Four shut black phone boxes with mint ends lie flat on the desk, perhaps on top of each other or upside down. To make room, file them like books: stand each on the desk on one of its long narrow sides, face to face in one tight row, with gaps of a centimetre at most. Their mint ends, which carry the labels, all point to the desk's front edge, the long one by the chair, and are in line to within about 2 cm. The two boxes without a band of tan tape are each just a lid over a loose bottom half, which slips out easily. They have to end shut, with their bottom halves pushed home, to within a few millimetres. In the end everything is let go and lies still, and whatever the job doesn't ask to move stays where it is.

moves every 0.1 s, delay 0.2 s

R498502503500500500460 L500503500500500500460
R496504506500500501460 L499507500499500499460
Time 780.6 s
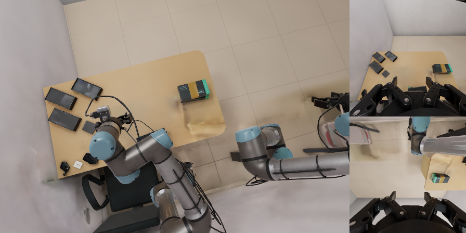C580 R656719318489587548403500477088 L426721292487588545596501526087

R486514520499498502460 L498523498498501497460
R476523533499497504490 L497539496497502494490
R463537552498496507460 L497561491496503490460
R451548567498495509460 L497578488496504488460
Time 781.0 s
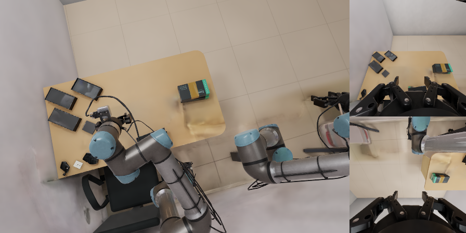C580 R655721320488587547403499477063 L426724292488589544597500526066

R440556577498494510460 L499591483496505485460
R432562583497493511460 L502599479497505484460
R426566583497493512466 L506604474498504482462
R423569581497492512479 L509606471499504481472
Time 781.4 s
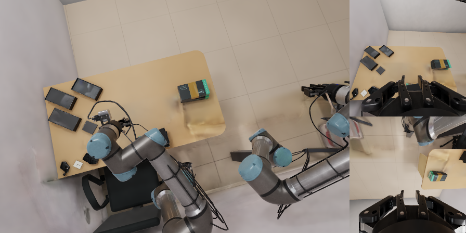C580 R645732337479587545404492473028 L425743289499591541597490523034

R419572575496492513493 L514607467500503480486
R417573569496492513500 L519607464502503480500
R414575560496492513500 L525606461503502479500
R412576552496491513500 L530604458505501479500
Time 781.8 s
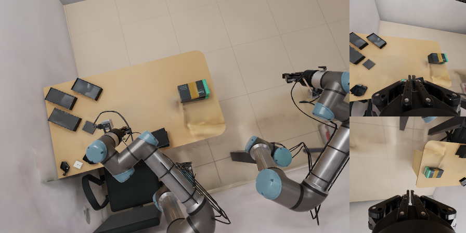C580 R627748357468585542408481467007 L428769282515591540595476520006

R409576540496491513500 L536600457507499479500
R408577530496491513494 L541597456508498479494
R405577516496491514514 L547591456510497480514
R404576505497492514500 L552587457511496480500
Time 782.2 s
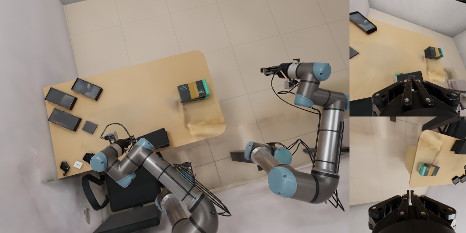C580 R607766369456582536413470461006 L435794272531585543589459518005

R403576492497492514500 L556580459512495481500
R402575481497492514500 L559574461513494482500
R402574470496492513495 L555561467512494485496
R402573461496492513486 L550550472511494487486
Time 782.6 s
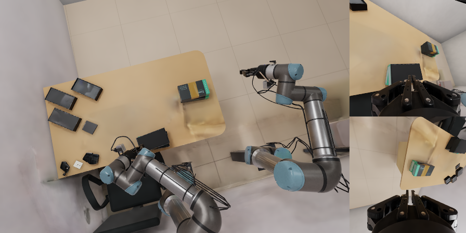C580 R584784371444577531420460456021 L447814261543575551580443516019

R403571453496492513486 L538535480509495491486
R404569447497492512486 L527524487506496493486
R406567441497492512500 L517514492504497496493
R407566438497492512500 L509508496502498498500
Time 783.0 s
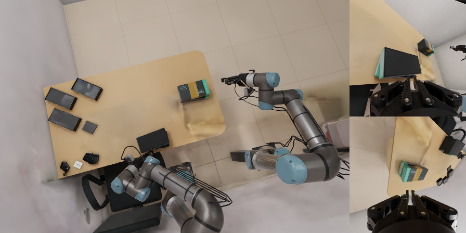C580 R560801363434571525428450452006 L458826255548565559573434515004

R414560439497493511500 L505504498
R422555442497493510500 L502502499
R441542454498495508494
R457531466498496506514
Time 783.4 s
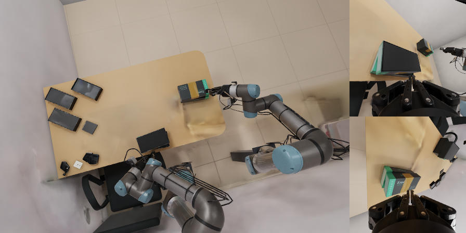C580 R538817350426565520436442449006 L460828254548564560572432515005

R474519478499498503500
R485511488
R493506493500499501505
R497503497500500500495
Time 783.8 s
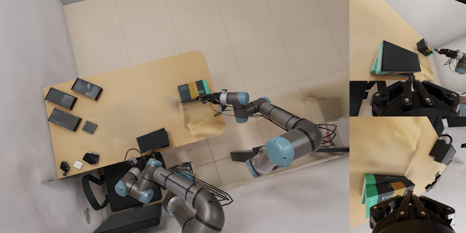C580 R528823342423561517440439448011 L460828254548564561572432515005

R499502498500500500486
R499502499500500500486
hold
hold
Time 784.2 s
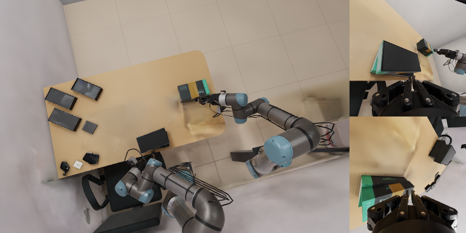C580 R527824342423561517440439448007 L460828254548564561572432515005

hold
hold
hold
hold
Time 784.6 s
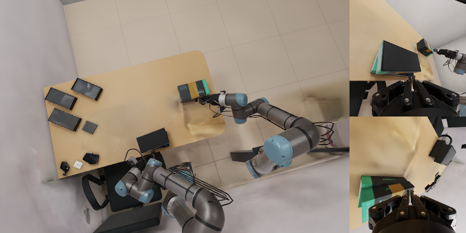C580 R527824342423561516440439448007 L460828254548564561572432515005

R501499501 L501504500
R501499502 L501508501
R501499502 L503524501
R501499502 L505539501
R501499502 L504553501
R500498502 L504563501
R500498502 L503562501
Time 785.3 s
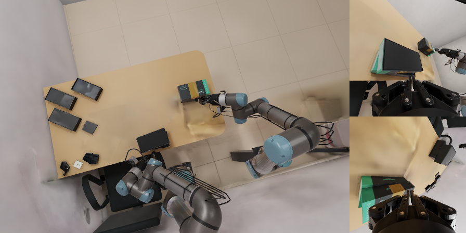C580 R527825342423561516440439448007 L460834254547564561572432515005

L503559500
L502543501
L502529501
L499517508
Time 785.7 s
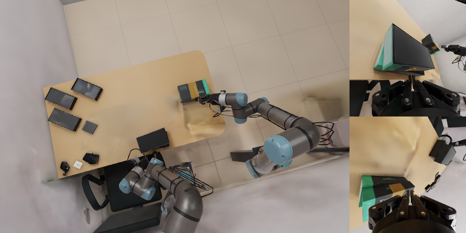C580 R527824342423561516440439448007 L461848254547564561572432515005

L497509514
L494505523
L492502531
L490501537
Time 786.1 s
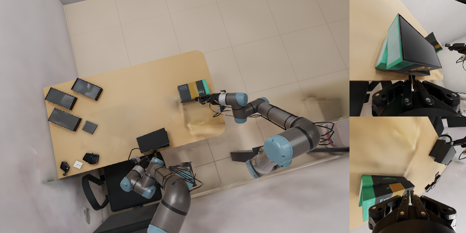C580 R527824342423561517440439448007 L460852256548564561572432515005

L489500540
L488500542
L488500543
L488500543
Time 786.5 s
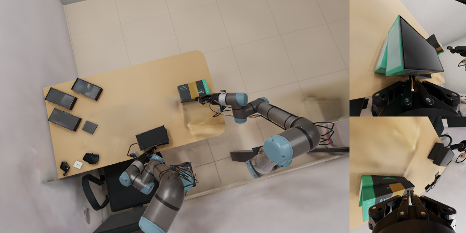C580 R527824342423561517440439448007 L458853265548564561572432515005

L488500544
L488500544
L488500544
L488500544
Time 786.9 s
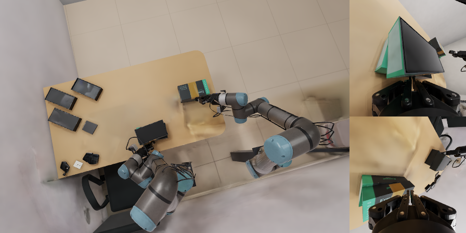C580 R527824342423561517440439448007 L455853275548564561572432515005

L488499544
L489499541
L490500539
L492500531
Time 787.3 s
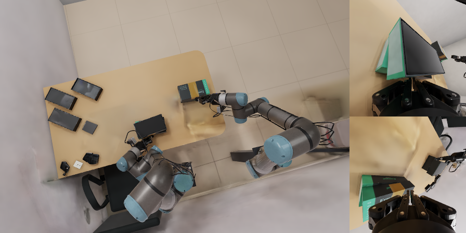C580 R527824342423561517440439448007 L452853286548564561572432515005

L494500523
L497499511
L500497501
L502480491
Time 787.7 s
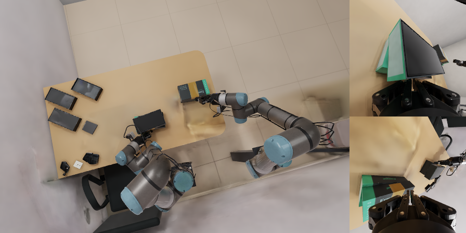C580 R527824342423561517440439448007 L451853293548564561572432515005

L504463485
L504443485500500500540
L504429489500500500540
L503425493500500500540
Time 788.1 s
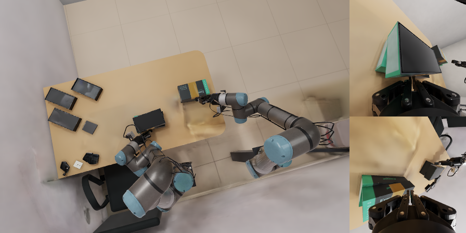C580 R527824342423561517440439448007 L451847291548564561572432515005

L502424496501500500540
L502442498501500500540
L502459499500501500540
L509476508499505504540
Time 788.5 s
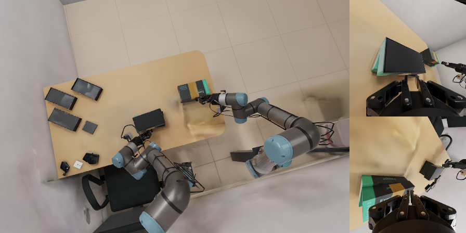C580 R527824342423561516440439448007 L452830289548564561572432515041

L515488517498509509540
L531495535496518517538
L545498551494526524528
L558499566492535529514
